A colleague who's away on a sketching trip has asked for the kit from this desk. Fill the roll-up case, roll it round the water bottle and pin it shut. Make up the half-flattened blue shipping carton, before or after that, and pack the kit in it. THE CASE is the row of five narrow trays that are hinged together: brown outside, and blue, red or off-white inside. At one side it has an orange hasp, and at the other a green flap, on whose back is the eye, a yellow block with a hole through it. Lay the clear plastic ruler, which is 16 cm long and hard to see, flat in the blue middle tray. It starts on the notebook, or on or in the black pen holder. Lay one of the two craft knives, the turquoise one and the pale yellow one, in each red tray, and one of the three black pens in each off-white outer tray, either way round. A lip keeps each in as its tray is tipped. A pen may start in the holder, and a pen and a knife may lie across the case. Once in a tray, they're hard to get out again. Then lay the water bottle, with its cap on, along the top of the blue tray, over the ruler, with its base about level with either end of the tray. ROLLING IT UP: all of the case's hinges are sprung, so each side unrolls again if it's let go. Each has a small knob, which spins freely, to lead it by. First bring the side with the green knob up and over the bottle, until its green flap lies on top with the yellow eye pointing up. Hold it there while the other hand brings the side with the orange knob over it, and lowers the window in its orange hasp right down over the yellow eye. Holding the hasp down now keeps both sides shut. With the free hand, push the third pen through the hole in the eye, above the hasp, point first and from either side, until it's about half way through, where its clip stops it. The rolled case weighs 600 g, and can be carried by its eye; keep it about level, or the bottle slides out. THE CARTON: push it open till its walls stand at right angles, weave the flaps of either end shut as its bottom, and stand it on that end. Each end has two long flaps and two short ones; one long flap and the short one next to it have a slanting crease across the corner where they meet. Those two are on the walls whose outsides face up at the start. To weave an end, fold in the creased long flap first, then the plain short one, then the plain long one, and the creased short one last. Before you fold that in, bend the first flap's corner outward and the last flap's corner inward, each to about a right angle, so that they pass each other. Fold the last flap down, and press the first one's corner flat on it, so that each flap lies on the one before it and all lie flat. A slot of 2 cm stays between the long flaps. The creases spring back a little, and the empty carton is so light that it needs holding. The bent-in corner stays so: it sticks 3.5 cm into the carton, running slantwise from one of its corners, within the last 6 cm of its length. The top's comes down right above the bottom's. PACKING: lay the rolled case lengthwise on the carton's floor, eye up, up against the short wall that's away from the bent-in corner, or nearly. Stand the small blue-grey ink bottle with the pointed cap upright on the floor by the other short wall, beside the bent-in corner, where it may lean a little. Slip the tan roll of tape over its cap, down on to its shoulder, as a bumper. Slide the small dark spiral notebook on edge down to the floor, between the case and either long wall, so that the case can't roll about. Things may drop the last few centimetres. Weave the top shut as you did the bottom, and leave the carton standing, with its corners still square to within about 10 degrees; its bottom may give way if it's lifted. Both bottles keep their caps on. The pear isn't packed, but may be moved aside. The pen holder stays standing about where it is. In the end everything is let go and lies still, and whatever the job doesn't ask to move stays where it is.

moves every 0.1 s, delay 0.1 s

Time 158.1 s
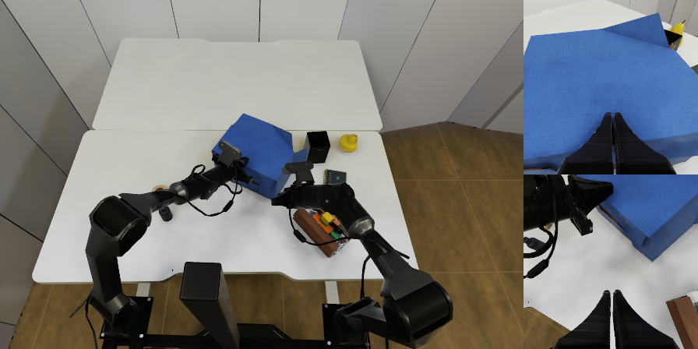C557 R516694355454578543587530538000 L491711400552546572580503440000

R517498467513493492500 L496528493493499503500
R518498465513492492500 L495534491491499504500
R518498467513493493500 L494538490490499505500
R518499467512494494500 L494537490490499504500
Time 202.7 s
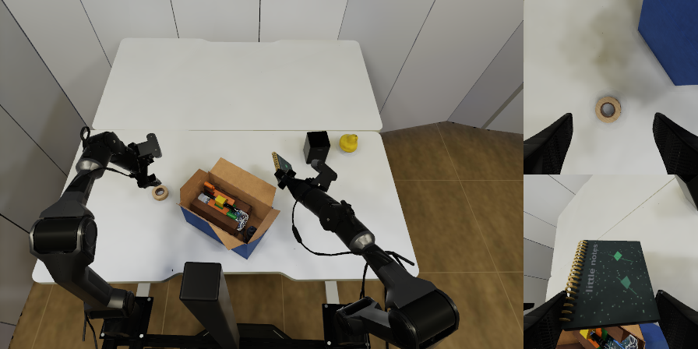C557 R520690369458552575571570491076 L421708383527593525541513410073

R479491487491494506500 L487532505494498501500
R474490485489493507500 L485539505493497501500
R480492489492495505500 L489528503495498501500
R480494489490495505500 L488528503495498501500
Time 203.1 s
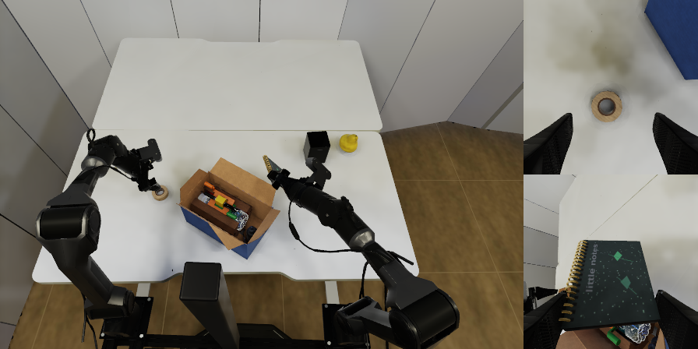C557 R514688365451555568567573488076 L418719384526595519544506410073

R477495488488494505500 L486532504495498501500
R474495485487493505500 L483539505493497501500
R480496488490495504500 L487528503495498501500
R476495486487494505500 L491513502
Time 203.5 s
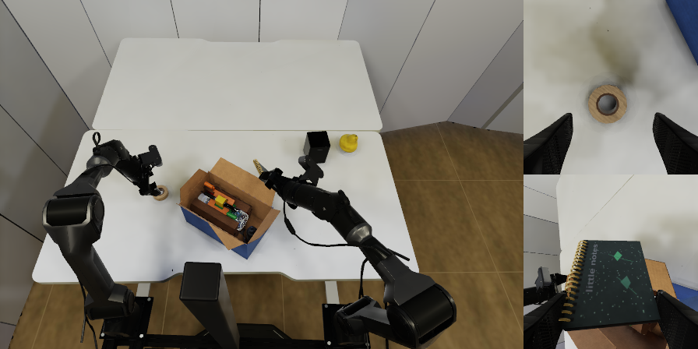C557 R508687362446560559564575483076 L415730385525596513546500411073

R470494482484492506500 L494501502
R463492478480490506500 L495497502
R461492475478489505500 L496497502
R460492474479489504500 L496497502
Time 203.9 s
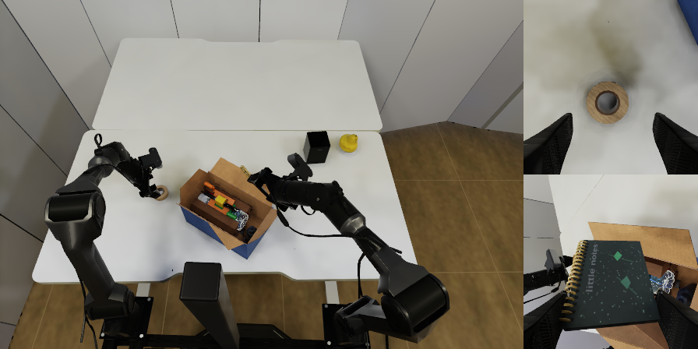C557 R499685358439565544561575475076 L414733385525596512547499412073

R460492473480489503500 L496497502
R467493477484491502500 L496497502
R472493479486492502500 L496497502
R475493481487492501500 L496498502
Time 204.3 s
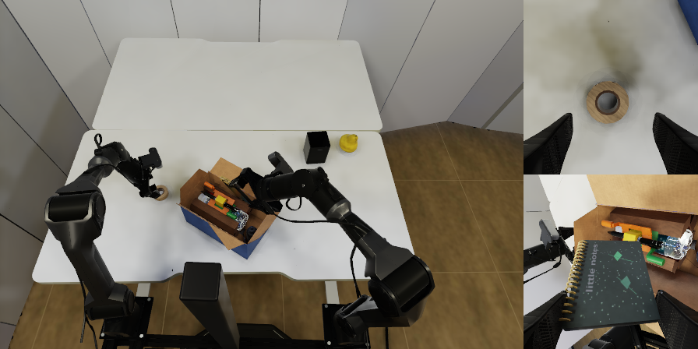C557 R488684351433570525562571466076 L414733385525596512547499412073

R477493482488493501500 L497498502
R480493484490493501500 L499498501
R485494486492495501500
R488494488492494501500
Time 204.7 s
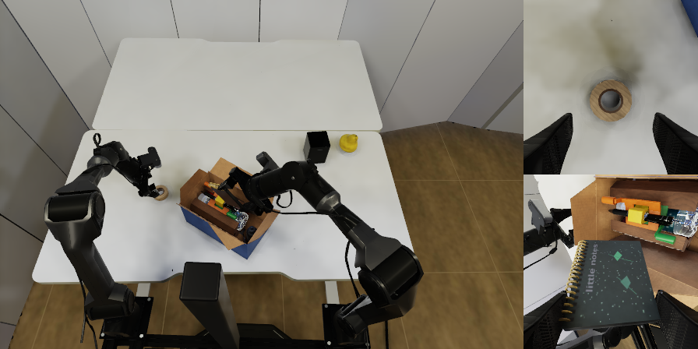C557 R481683348432572514564567462076 L413732386524596512547500412073

R489494489492494501500
R489494489492493501500
R489494488492493501500
R489493488491493501500
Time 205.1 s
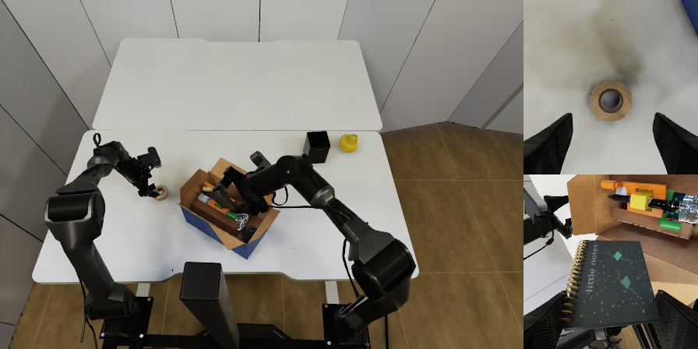C557 R478682346432573506565565461076 L413732386524596512547500412073

R491494489492494501500
R493494491494495501500
R496495492497496501500
R497495494498497501500
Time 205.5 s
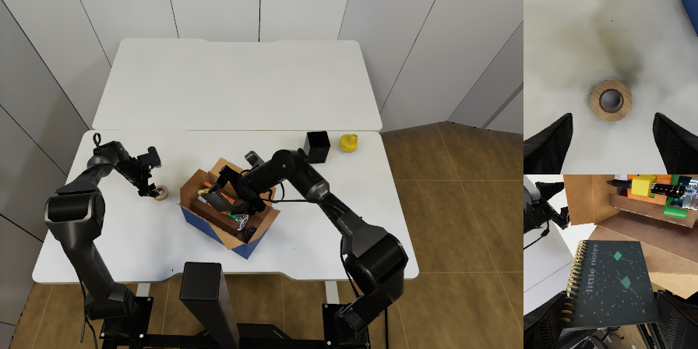C557 R476681345431573499567562459076 L413732386524596512547500412073

R497496494498498501500
R497496494498498501500
R497496494498498501500
R497496494498497501500
